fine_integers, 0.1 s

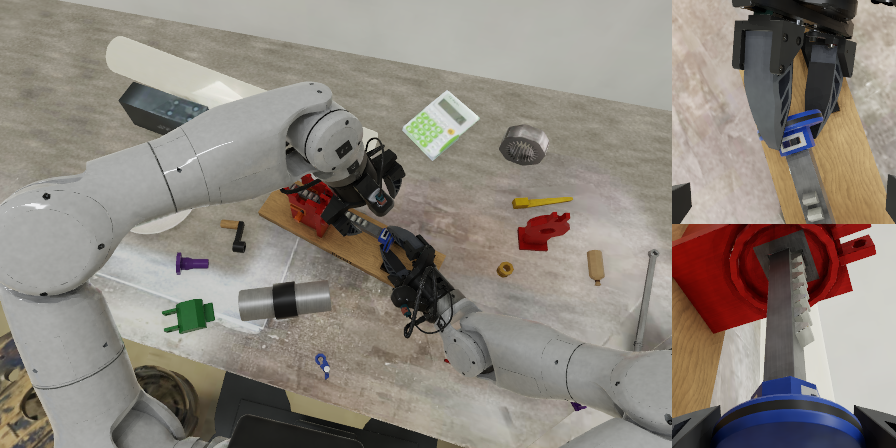R 451 -63 100, 67 73 -17, 35 -10 93, 56. L 444 -17 235, 6 -35 -94, -81 54 -25, 89. Camera 105 -29 965, 38 9 -92, 23 -97 0
45062,-6293,10003,11316,19079,18308,5558,44377,-1683,23501,13671,-26591,5213,8918

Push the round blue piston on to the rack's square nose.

45507,-4917,10013,11285,19041,18313,1472,44383,-1668,23515,13695,-26601,5201,8980
